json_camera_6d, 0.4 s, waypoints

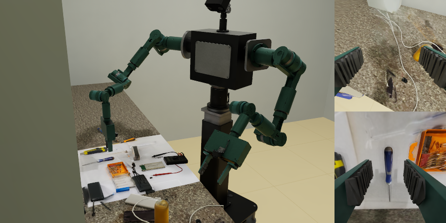R -323 202 1798, 1 94 34, 39 31 -87, 41. L 158 233 1172, -54 81 -23, -69 -26 68, 80. Base. Camera 886, 0 -94 -34
{"right": {"position": [-0.323, 0.202, 1.798], "rotation": [0.922, -0.141, 0.360, 0.387, 0.313, -0.867], "gripper": 0.041}, "left": {"position": [0.158, 0.233, 1.172], "rotation": [-0.488, -0.522, -0.699, -0.689, -0.260, 0.676], "gripper": 0.080}, "base": [0.000, 0.000, 0.000]}

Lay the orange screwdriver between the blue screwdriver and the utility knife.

{"right": {"position": [-0.364, 0.178, 1.803], "rotation": [0.893, 0.106, 0.437, 0.378, 0.351, -0.857], "gripper": 0.042}, "left": {"position": [0.158, 0.233, 1.172], "rotation": [-0.487, -0.523, -0.699, -0.689, -0.261, 0.676], "gripper": 0.080}, "base": [0.000, 0.000, 0.000]}
